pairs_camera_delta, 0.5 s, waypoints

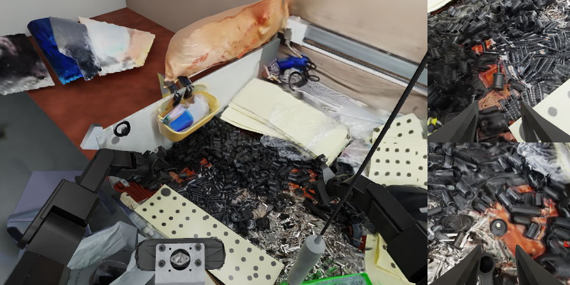R 323 148 965, -36 14 92, 85 -36 39, 39. L -157 100 1003, 71 21 68, 29 78 -55, 49. Camera 855, 3 -70 -71

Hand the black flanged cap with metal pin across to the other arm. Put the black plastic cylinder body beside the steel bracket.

R: position x=-17 y=+5 z=+42 rotation rx=+0.0 ry=-0.4 rz=-0.3 grip=+1 | L: position x=+34 y=+17 z=+38 rotation rx=-7.9 ry=-0.6 rz=-4.5 grip=+1
